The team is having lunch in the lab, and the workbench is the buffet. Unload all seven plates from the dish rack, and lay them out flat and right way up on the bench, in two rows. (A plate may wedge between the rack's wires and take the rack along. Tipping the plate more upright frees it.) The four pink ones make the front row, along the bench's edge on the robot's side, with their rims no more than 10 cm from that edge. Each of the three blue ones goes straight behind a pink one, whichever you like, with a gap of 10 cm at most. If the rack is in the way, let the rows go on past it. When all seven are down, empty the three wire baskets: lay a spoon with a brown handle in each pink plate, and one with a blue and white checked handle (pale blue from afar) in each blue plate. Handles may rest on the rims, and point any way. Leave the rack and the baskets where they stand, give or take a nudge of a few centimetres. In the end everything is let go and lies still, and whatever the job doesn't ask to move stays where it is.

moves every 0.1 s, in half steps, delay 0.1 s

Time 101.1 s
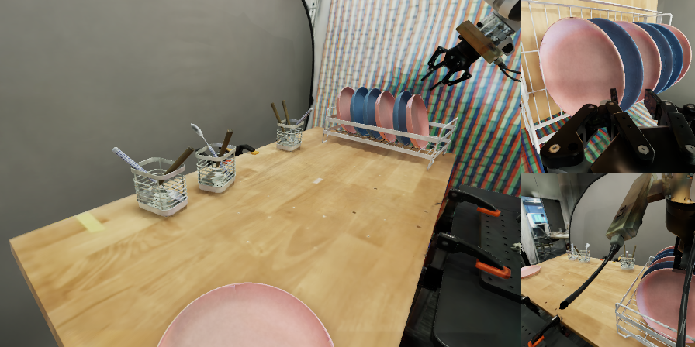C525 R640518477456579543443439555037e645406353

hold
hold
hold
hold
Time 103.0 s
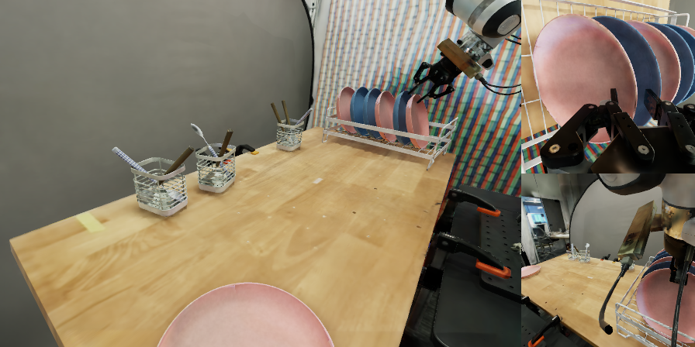C525 R635529482457581540441441556033e634411364

R497500507502504502468
R499502506502502502477
R499502504502502500487
R501502504502502500495
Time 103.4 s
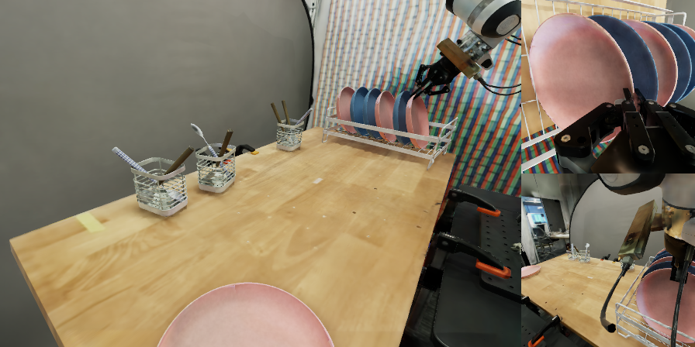C525 R634529483457580541442440555005e634411364

R509494494507502507495
R516486487512502512495
R523468480517502515495
R524452474519500517495
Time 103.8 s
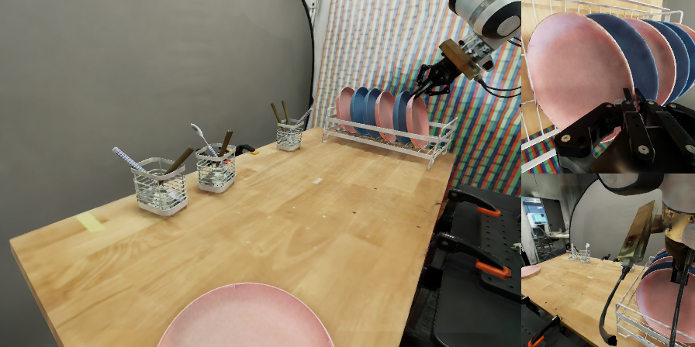C525 R636528483454577544445436554006e636410363

R516426475516500514495
R505402481514500514495
R490386487510500511496
R484382486505498507496
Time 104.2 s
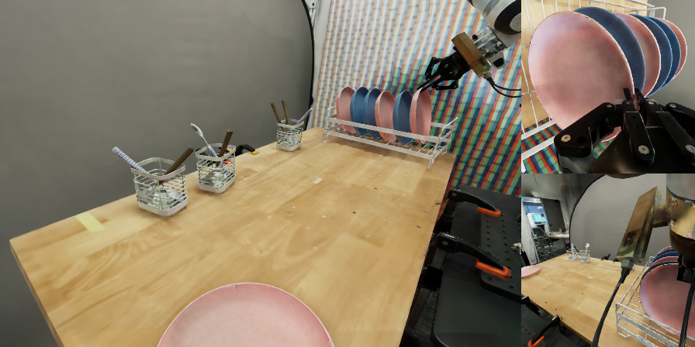C525 R638519483450571550448430549005e641408358

R487414482
R489446480
R491476479
R492496477
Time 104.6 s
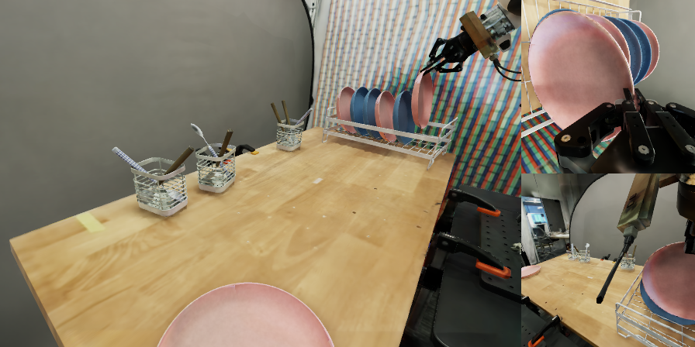C525 R637508483448568551449427546005e646405352

R492502479494502499496
R493500481494502499496
R493494485
R494492489
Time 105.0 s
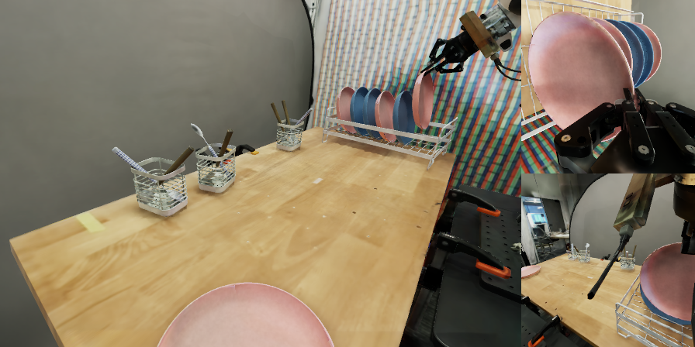C525 R637509482449570550449429548005e647405351

R497492492
R499496496
hold
hold
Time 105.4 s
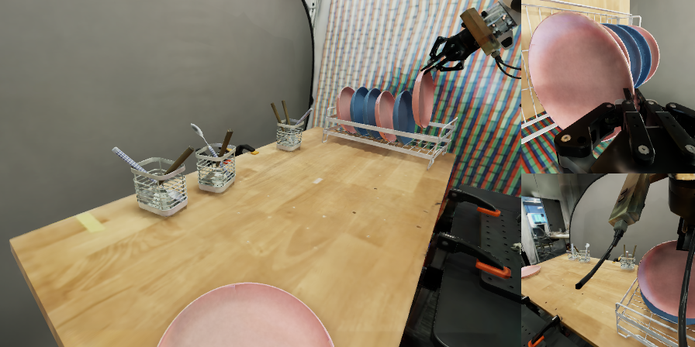C525 R636508480449570550450428549005e648405349

R503504504
R503504504
R503504504
R503504504
R501502504
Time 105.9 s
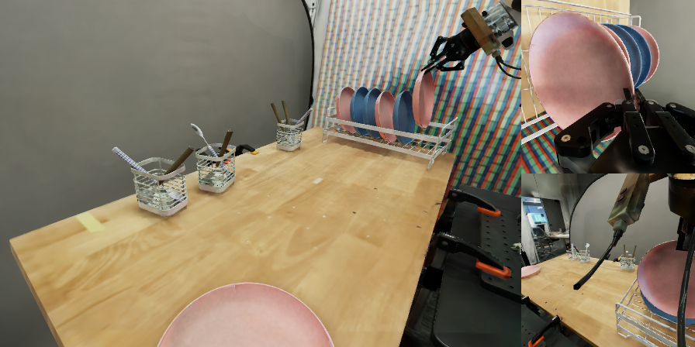C525 R636508480449570550450428549005e649404348

R501502504
R501502504
R489478498
R476452490498502498496
R445436462487510496496
R414424435481516495496
R392444398473522494496
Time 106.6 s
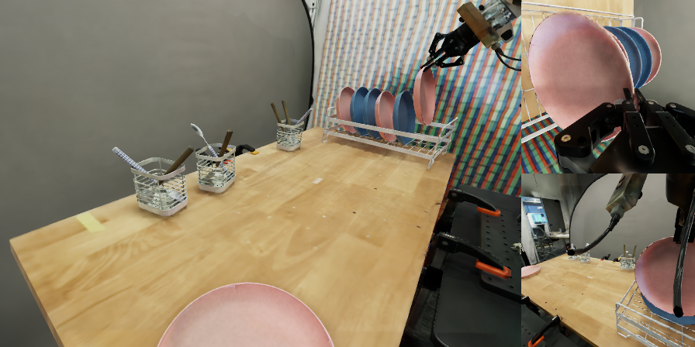C525 R632504478454576546448435555005e651404344

R414464407479518497496
R418488386475522496496
R424516373466526491496
R414536356459530486496
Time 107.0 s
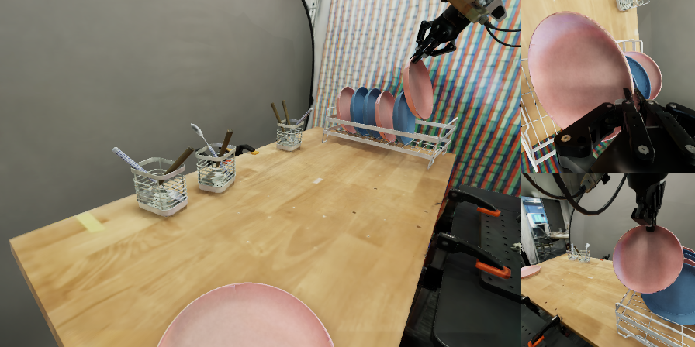C525 R616500465461584538452446569005e654403333

R404550346453532485496
R403560344451532486496
R412566346451534484496
R419570349450534482496
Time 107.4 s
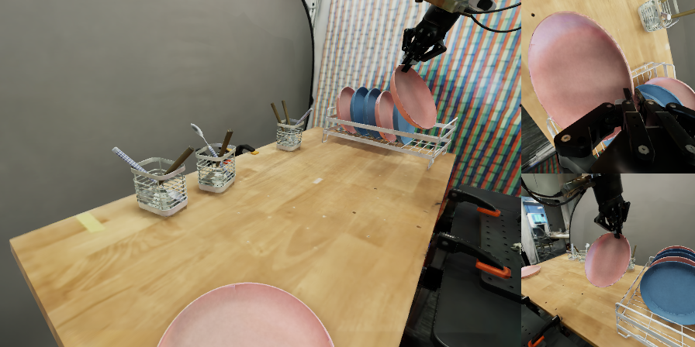C525 R598509443472594522460468586005e651403326

R421572353450534482496
R419574355448534480496
R418580359448534480496
R413584362448534480496
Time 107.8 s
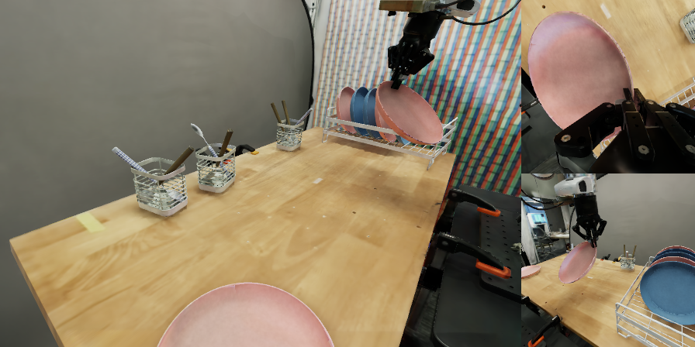C525 R584520421483599502473494596005e646403326

R405586366446532480496
R397586365444534483496
R389586366443534485496
R387586367441534485496
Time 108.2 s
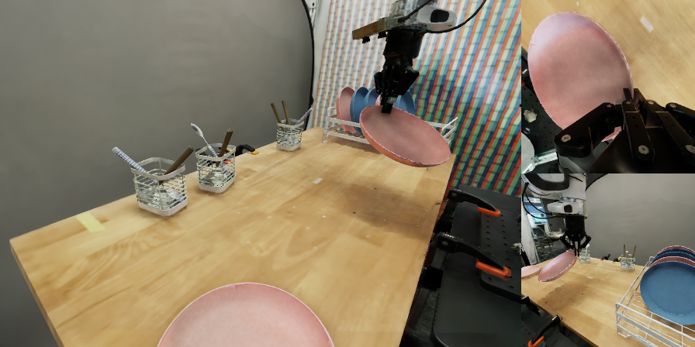C525 R572533400492598481489518598005e638403334

R385588367443532487496
R383590367443532487496
R383592367454526489496
R383594367460522492496
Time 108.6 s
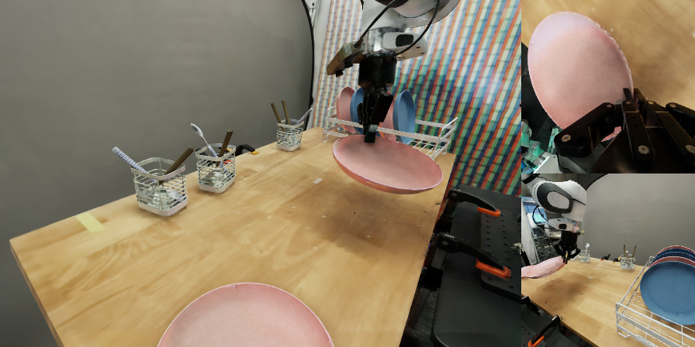C525 R557546381495591460505540591005e627407346

R388598374473514496496
R391600382482510501496
R406596398488508502496
R419592414488508502496
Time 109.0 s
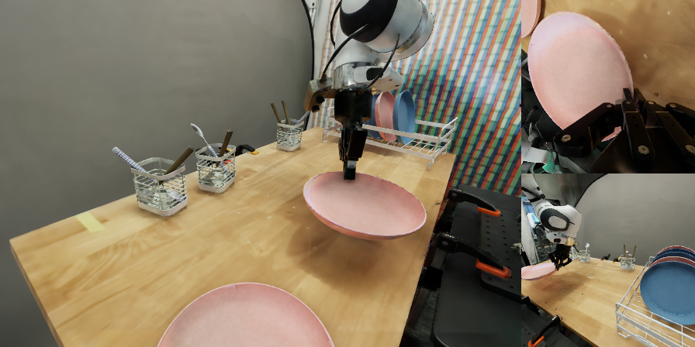C525 R544561363496588453510547588005e614413355

R437578439490508502496
R451570459490508504496
R464556476490508504496
R473546484492506503496
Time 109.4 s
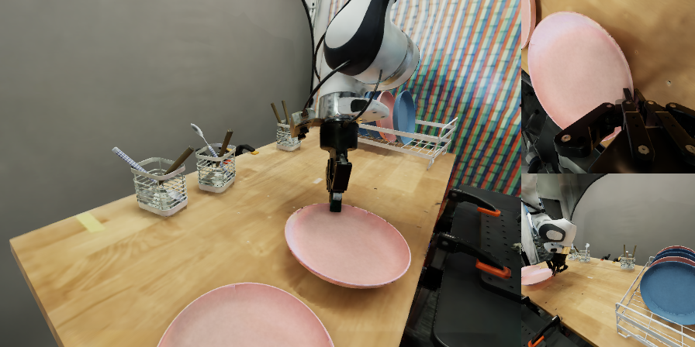C525 R538573356496588452511548587005e605420360

R478528487492506503496
R480516487493504505496
R482506489493504505496
R482500489493502505496
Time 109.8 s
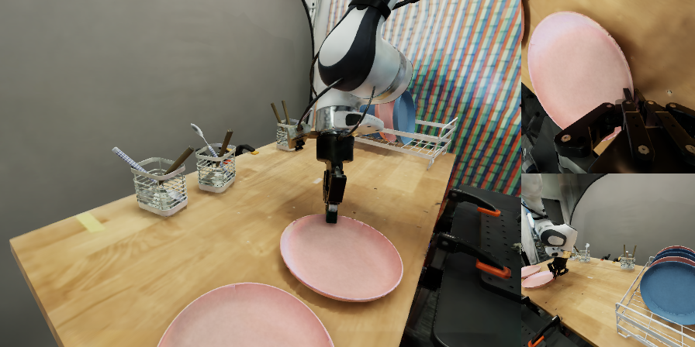C525 R537577356496588452512548587005e602423363

R484500488493502505496
R484500488493502505496
R486502488493502505518
R486502488493502505518
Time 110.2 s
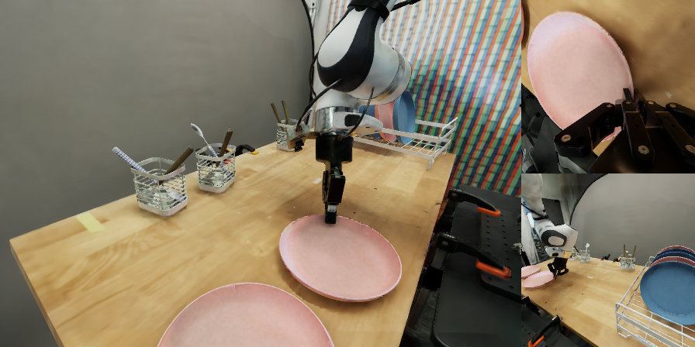C525 R537577356496588452512548587006e602423363

R486502488493502505516
R486502488493502505506
R486500488495502505500
R490500489495502505500
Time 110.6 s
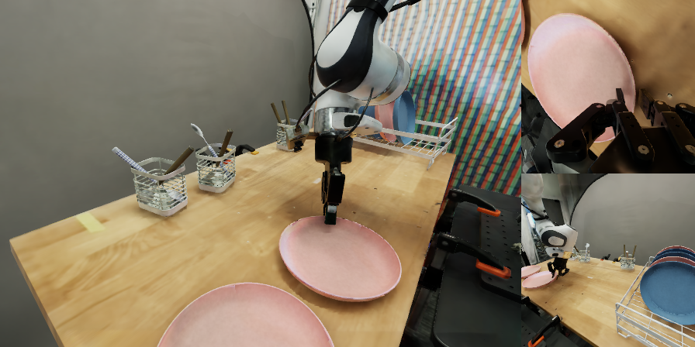C525 R536578356495587451512549586022e602424364

R493500493
R497500496
hold
hold
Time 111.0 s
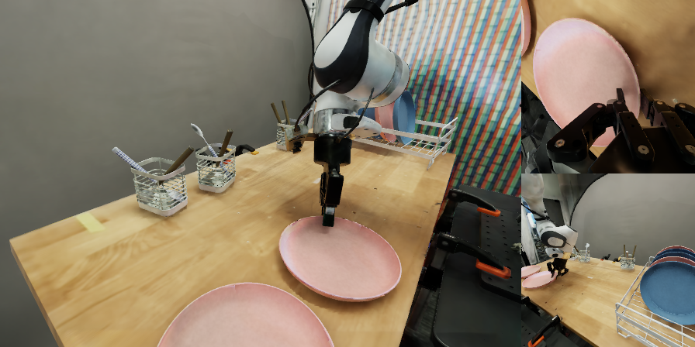C525 R535578354493586450512551585022e602424364

hold
hold
hold
hold
